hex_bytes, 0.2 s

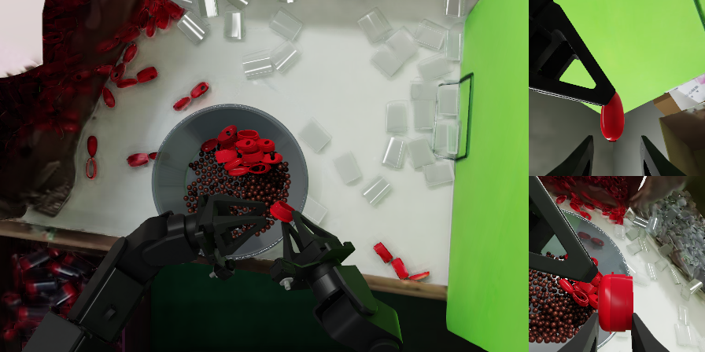R 43 1061 -11, -46 43 78, 59 -50 63, 22. L -10 1070 1, 95 -19 25, -1 78 63, 32. Camera 1298, 0 100 6, 100 0 0

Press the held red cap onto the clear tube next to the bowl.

800800800800800800D1A7FD7EA840800800800AAD
